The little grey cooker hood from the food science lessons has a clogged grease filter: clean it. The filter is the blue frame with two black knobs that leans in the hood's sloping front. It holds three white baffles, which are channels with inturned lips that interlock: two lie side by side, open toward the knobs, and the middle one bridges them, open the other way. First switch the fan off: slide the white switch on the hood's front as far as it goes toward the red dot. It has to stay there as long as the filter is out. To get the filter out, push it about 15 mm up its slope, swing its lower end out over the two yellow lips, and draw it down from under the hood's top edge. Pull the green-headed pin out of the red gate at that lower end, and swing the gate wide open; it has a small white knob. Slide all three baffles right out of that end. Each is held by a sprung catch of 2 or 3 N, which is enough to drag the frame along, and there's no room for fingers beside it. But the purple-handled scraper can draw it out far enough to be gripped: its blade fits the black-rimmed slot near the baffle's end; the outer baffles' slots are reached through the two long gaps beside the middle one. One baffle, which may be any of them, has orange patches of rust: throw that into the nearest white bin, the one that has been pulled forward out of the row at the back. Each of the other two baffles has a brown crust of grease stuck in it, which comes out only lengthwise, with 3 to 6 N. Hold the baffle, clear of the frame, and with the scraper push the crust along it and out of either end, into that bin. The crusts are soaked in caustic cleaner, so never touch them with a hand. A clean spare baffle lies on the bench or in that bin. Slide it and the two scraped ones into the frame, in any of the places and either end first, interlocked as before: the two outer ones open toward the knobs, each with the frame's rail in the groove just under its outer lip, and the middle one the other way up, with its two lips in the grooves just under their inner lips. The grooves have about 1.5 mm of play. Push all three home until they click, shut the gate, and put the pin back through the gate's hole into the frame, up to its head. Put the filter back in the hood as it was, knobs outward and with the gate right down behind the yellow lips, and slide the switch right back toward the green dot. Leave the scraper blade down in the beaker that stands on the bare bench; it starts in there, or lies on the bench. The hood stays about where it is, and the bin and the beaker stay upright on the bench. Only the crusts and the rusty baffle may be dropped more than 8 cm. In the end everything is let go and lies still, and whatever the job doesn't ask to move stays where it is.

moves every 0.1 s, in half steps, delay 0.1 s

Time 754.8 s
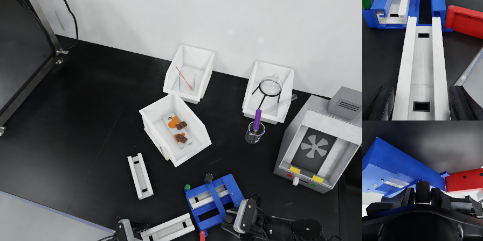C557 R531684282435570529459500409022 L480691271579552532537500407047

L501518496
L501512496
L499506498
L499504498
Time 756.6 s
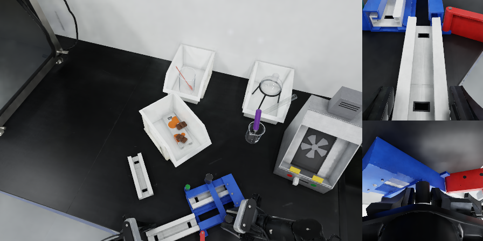C557 R531684282435570529459500409022 L484693272580552530536499407047

hold
hold
hold
hold
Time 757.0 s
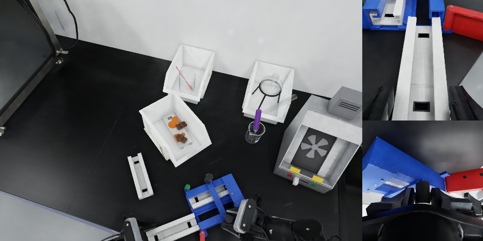C557 R531684282435570529459500409022 L484693272579553530536499407047

hold
hold
L503502497502500499490
L506506494
L506508494
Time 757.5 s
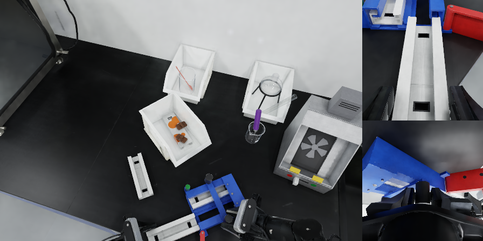C557 R531684282435570529459500409022 L484693272579553530536498407047

L505506496
L501506496
L499506496
L499506496
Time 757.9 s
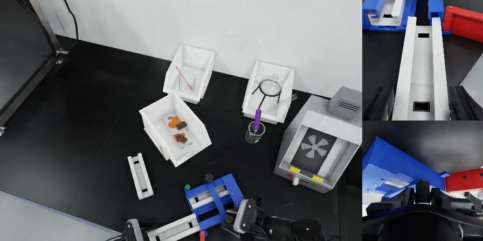C557 R531684282435570529459500409022 L485694271579552531537499407047

L499506496
L499506496
L499504496
L497504497
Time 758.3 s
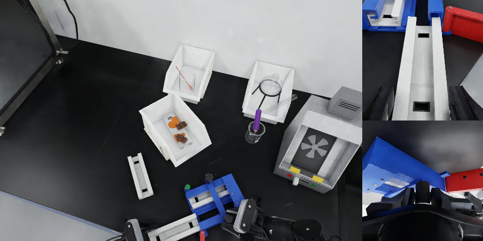C557 R531684282435570529459500409022 L485694271580552531537499407047

L497504497
L497504497
L497504497
L497502497
L497502497
L497502497
L497502497
L497502499
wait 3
L508500504
L518498509
L528496514
L537494517
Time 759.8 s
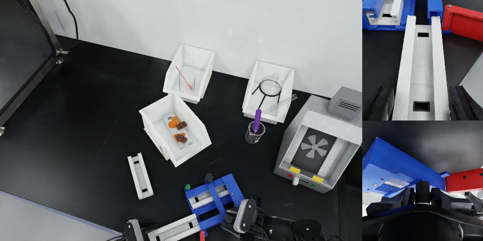C557 R531684282435570529458500409022 L486694272579553531536500407047

L542492518
L540492518
L533490516
L530490515
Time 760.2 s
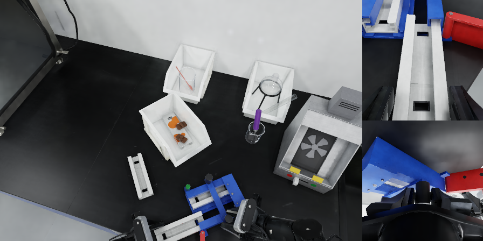C557 R531684282435570529458500409022 L490694273579554530536500407047

L528490514503498495490
L528490514
L528488516
L523488513
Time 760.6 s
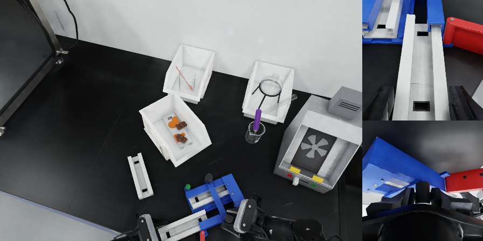C557 R531684282435570529458500409022 L493694274579554530536500407047

L518492511
L513496508499498498490
L513494508
L511494509
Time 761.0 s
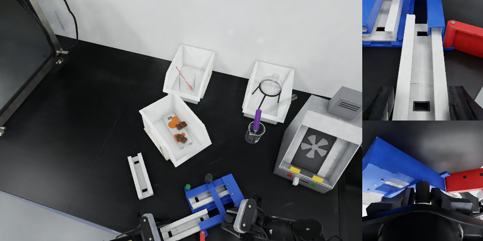C557 R531684282435570529458500409022 L494694275579553530536500407047

L511494509
L511494507
L511494507
L508494506
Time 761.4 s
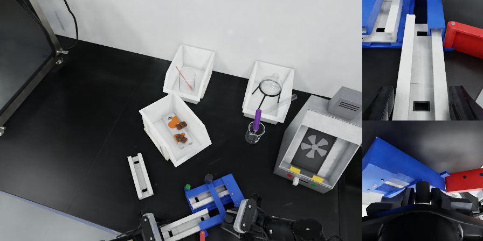C557 R531684282435570529458500409022 L494694275579554530536500407047

L506496506
L504496505
L501496504
L501496502
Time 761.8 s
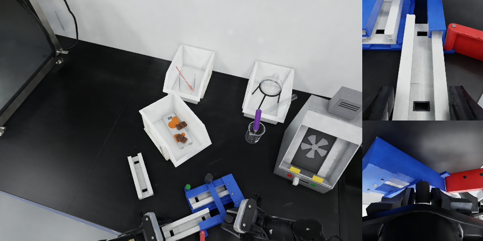C557 R531684282435570529458500409022 L495694275579554530536500407047

L501496502
L501496502
L501496502
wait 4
L501498502502500499514
L501498502502500499510
L501498502502500499508
hold
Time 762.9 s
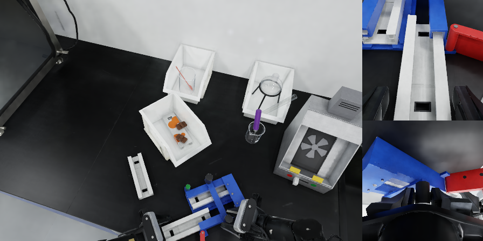C557 R531684282435570529458500409022 L495694276579553531537499407057

hold
hold
L480502490
L463506485
L453510480
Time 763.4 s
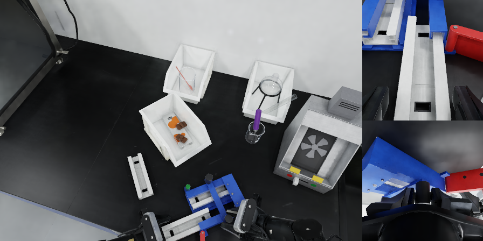C557 R531684282435570529458500409022 L494694275579553531537500407057

L465508484
L472506484500504500500
L472506484
L472506484
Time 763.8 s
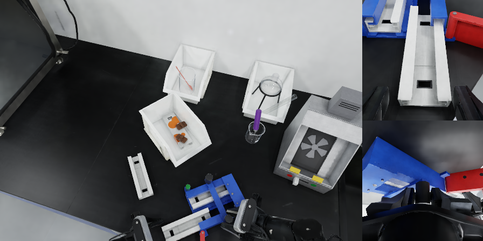C557 R531684282435570529458500409022 L488694273579552531537500407057

L473506484
L476506485
L478508484
L479508486
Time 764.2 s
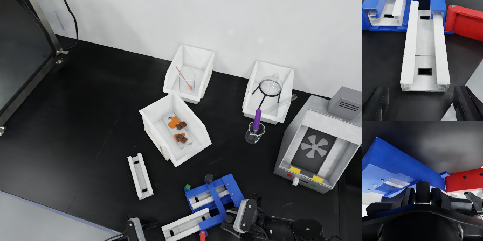C557 R531684282435570529458500409022 L485695272580552531537499407057

L479508486
L484508489
L490506489
L492506490
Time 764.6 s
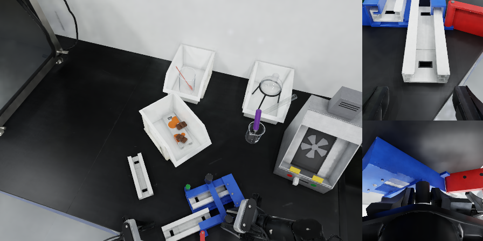C557 R531684282435570529458500409022 L483695272580552531537500407057

L492506490
L492508490
L492506490
L496506493
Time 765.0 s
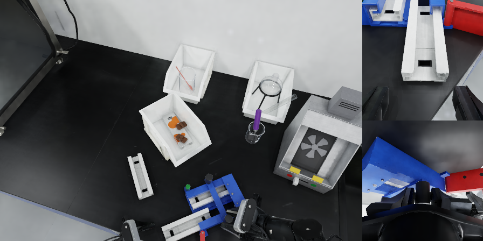C557 R531684282435570529458500409022 L483695271580552531536500407057

L496504495
hold
hold
hold
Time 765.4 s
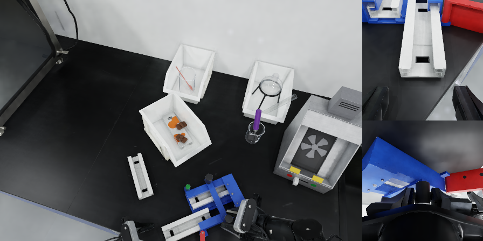C557 R531684282435570529458500409022 L482695270580552530535500406057

hold
L500500500498502501460
L500500500498502501460
L502500499498500501463
L503502501498500501482
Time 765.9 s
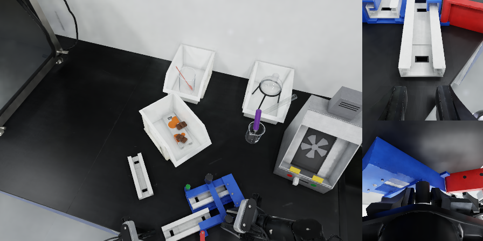C557 R531684282435570529458500409022 L482695270580552529534499406011

L501502502498498501495
hold
hold
hold
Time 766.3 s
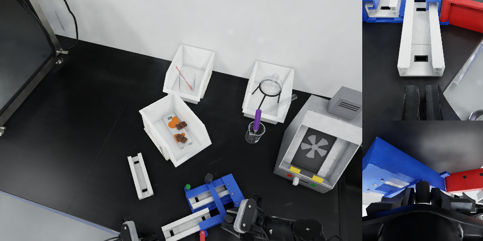C557 R531684282435570529458500409022 L482696270580553529535499406002

L517496513
L533494523502500499500
L549492526
L554496524
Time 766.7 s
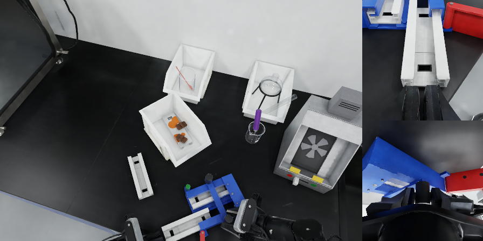C557 R531684282435570529458500409022 L486694273580552530535500406002

L558498521
R491500497 L566496520500502500500
R484500495500492500490 L568494522
R480500492500492500490 L566494522501502497500
